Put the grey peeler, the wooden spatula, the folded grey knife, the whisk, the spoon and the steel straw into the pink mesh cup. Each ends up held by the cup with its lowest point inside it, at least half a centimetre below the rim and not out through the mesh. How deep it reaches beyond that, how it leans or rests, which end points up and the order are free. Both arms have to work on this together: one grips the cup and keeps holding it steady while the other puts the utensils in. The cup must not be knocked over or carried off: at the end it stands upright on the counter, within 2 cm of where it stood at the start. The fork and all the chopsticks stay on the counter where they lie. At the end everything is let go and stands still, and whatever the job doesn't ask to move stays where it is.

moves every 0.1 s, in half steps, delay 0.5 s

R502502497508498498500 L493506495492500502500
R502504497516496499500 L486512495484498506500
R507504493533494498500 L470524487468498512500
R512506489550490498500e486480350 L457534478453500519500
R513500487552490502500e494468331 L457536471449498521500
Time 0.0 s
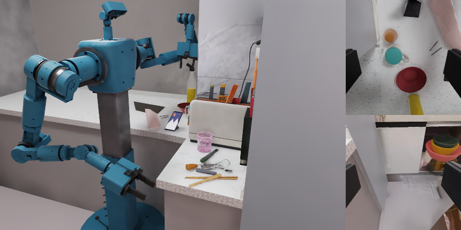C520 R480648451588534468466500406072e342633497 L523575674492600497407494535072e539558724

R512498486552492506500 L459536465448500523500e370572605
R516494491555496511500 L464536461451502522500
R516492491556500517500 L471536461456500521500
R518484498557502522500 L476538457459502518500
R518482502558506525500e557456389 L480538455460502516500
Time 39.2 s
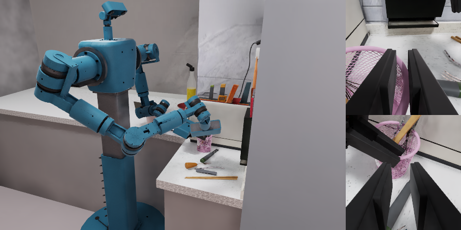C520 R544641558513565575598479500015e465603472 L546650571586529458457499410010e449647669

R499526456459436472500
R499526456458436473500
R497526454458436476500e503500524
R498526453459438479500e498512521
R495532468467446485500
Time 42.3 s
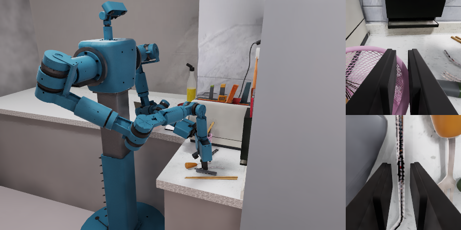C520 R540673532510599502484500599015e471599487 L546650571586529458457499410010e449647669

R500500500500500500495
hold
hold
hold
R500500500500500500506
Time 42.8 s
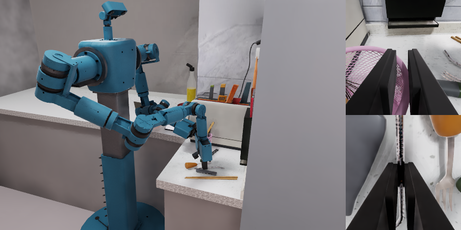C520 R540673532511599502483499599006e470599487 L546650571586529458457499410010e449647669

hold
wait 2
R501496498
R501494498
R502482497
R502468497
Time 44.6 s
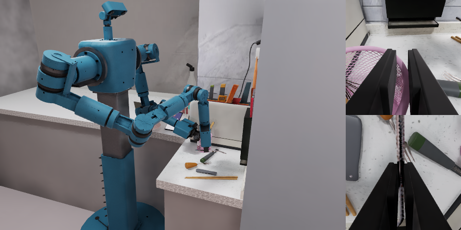C520 R542650538511596525510474596004e471597482 L546650571586529458457499410010e449647669

R514456543553550532500
R514454543554548535500
R512454542556544536500
R512456542554540535500
R511458544554538537500e462542513
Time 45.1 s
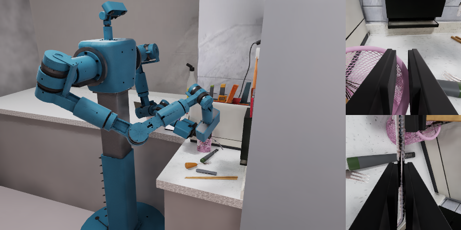C520 R546637550515575564563443553004e467604480 L546650571586529458457499410010e449647669

R508458544553534536500e462540513
R508464542548530533500
R493480549539520524500
R478496553529510518500
R469510552519500511500e472520505
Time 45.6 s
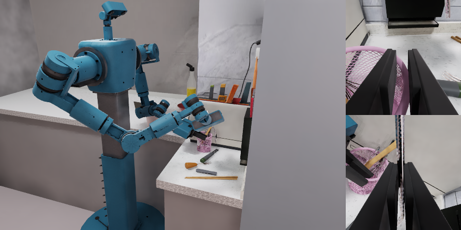C520 R551624562529541586591460489004e458616485 L546650571586529458457499410010e449647669

R461520551511494502500e481514489
R469524532
R481516521
R490508510
R498502503e503498485
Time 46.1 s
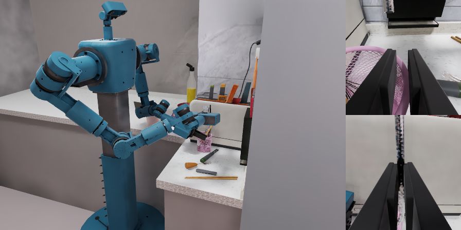C520 R549618575539516591592493462004e448625493 L546650571586529458457499410010e449647669

Re506496485
R499504497
hold
hold
R503506499
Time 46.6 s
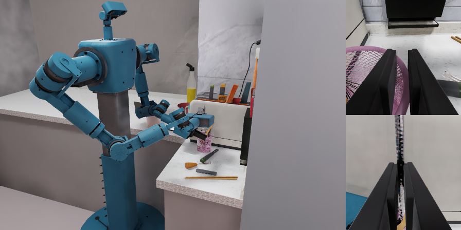C520 R543621582537513592593495463004e445628493 L546650571586529458457499410010e449647669

R506512499499500502500
R510526500498500511500e515488481
R514538500499500516500e522482479
R520552499497500522500
R522556503496498527500
R519550504499498523500
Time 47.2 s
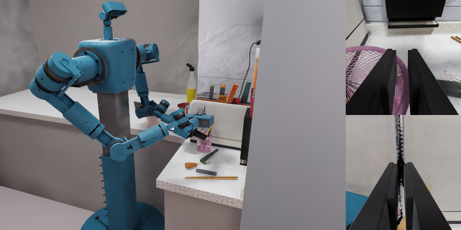C520 R544622582537514592593495464004e445627491 L546650571586529458457499410010e449647669

R518546502498500521500
R512538501497500515500e523476494
R507528500499500509500e518482488
R503522499
R503512499
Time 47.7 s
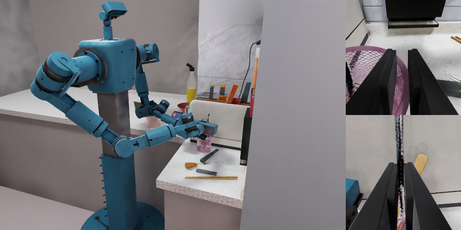C520 R548635582533522592593512464004e452622490 L546650571586529458457499410010e449647669

R500506500500500500514
R500502500500500500509
hold
hold
hold
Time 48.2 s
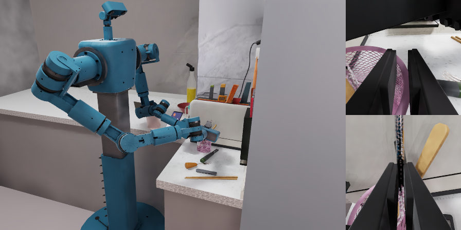C520 R550643583530526592591522464004e456618490 L546650571586529458457499410010e449647669

hold
hold
hold
hold
hold
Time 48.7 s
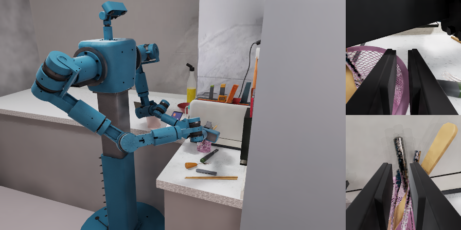C520 R550643583530526592591521465014e456618490 L546650571586529458457499410010e449647669

hold
R497494491
R494492484
R489488466497498498526
R485482451493498495526
R482486437479486488514e510480429
R478492429468474480500e528456427
R482498420456464472500
R482500420449456468500
R485500419448452467500
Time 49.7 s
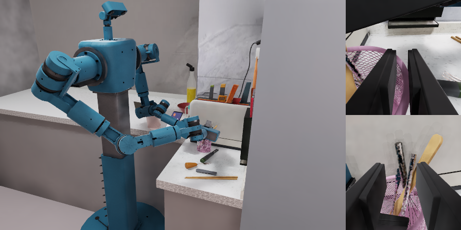C520 R549640577530527592592519465033e456617485 L546650571586529458457499410010e449647669

R483504423449448468500
R484512424448446469500
R485520429448446469500
R486526432449446472500e521468522
R485534434448444474500e514484529
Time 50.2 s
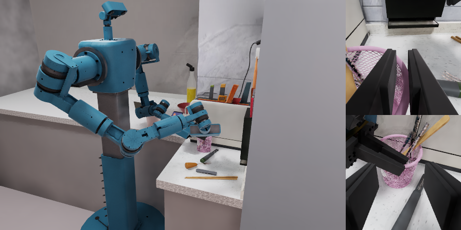C520 R542639561512552585599492490040e463607471 L546650571586529458457499410010e449647669

R485536441449442475500
R484536438450444478500
R485540444455450481500
R487542452460456485500e489530517
R489544473474472492500e485540526
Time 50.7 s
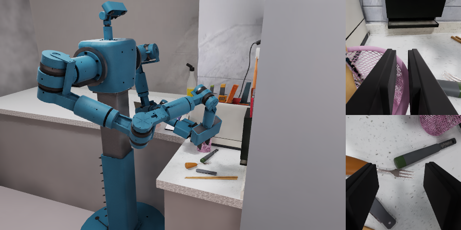C520 R537646537496589545578474557040e473590471 L546650571586529458457499410010e449647669

R490548500487484498500
R493536503493492500500
R497524505
R498512503e492516512
Re494512508
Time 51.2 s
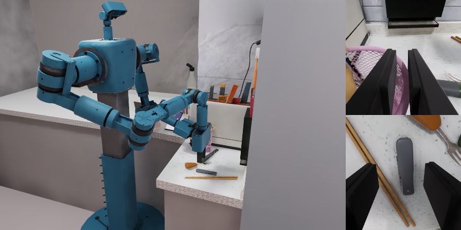C520 R534657522503600503539496592040e473591474 L546650571586529458457499410010e449647669

hold
hold
hold
R499506502499500497500
R499512504497500493500
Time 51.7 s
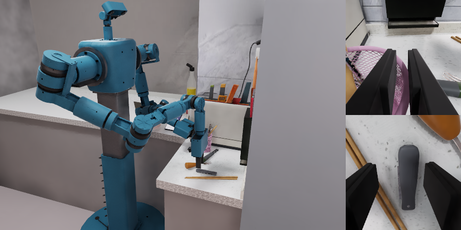C520 R533663523504600499533500594040e471596478 L546650571586529458457499410010e449647669

R497522505497500491500
R495530507495500489500
R497530505496500492500
R497526505499498494500e480532508
R496518502e483526508
R496514502
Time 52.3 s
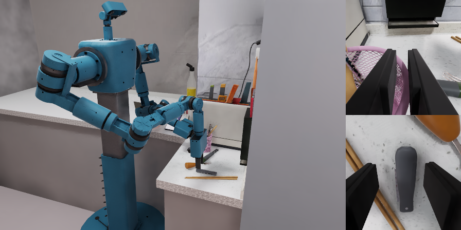C520 R533665523507600498534500594040e470598478 L546650571586529458457499410010e449647669

R500508500
R500506500
R500506500
R500504500
R500502500500500500495
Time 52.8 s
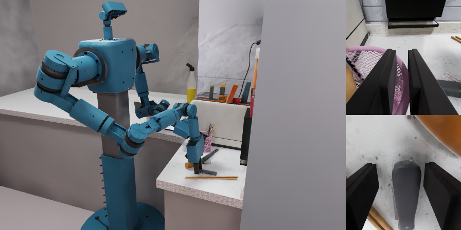C520 R532672524513599496533500594040e466605479 L546650571586529458457499410010e449647669

R499500502500500500495
R499500502500500500493
R500500500500500500493
R500500500500500500493
R500500500500500500493
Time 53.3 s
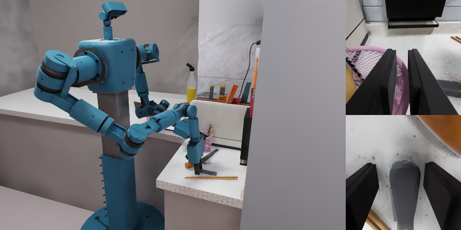C520 R532673524513599496533499594039e465605479 L546650571586529458457499410010e449647669

R500500500500500500493
R500500500500500500493
R500500500500500500493
R500500500500500500495
R500500500500500500495
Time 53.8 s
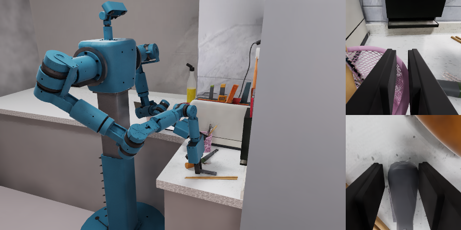C520 R532673524513599496533499594028e465605479 L546650571586529458457499410010e449647669

R500500500500500500506
hold
hold
hold
R500496500
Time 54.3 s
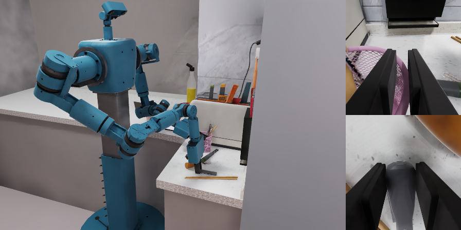C520 R532673524513599496533499594024e465605479 L546650571586529458457499410010e449647669

R500490500
R500470500
R500452500
R507438507507506497500
R510426514512512496500
R516432530523526501500e507494512
R524440543534538504500e504500522
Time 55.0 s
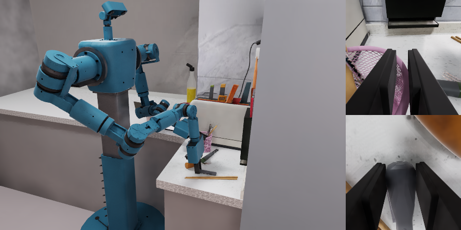C520 R531672524512599496533500594024e466605479 L546650571586529458457499410010e449647669

R525450556543548508500
R529454561550554512500
R530454562550556515500
R531454560551558518500
R531456560551556521500
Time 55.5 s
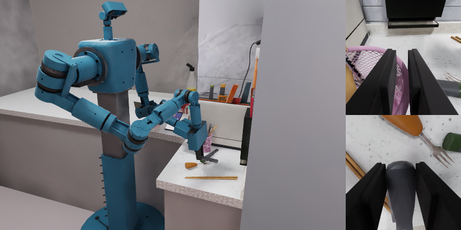C520 R534655529513599507547487587024e468601479 L546650571586529458457499410010e449647669

R531456560552556523500
R530456562551554525500
R529456561551550528500
R530456559552548531500e489516509
R530456559551546532500e487518508
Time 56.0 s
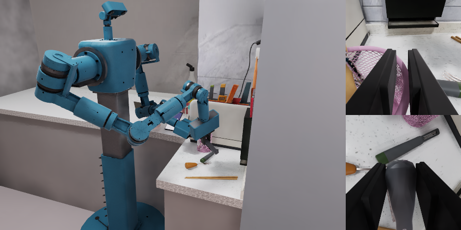C520 R543641545514588546586466538024e468603483 L546650571586529458457499410010e449647669

R529458556549542531500
R528460558547540530500
R512476564538528526500
R499492565530516520500e485516519
R484508562517506514500e489510505
